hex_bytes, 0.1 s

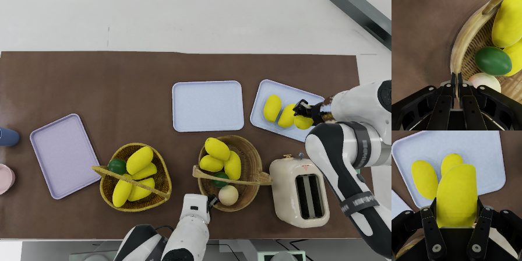R 395 701 156, 4 99 11, 82 4 -57, 61. L 55 776 -131, 24 95 22, 70 -33 64, 6. Camera 851, 2 99 16, 100 -2 0

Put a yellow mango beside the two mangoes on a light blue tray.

86F8AA8D8817853737C19800800800800800800FFF
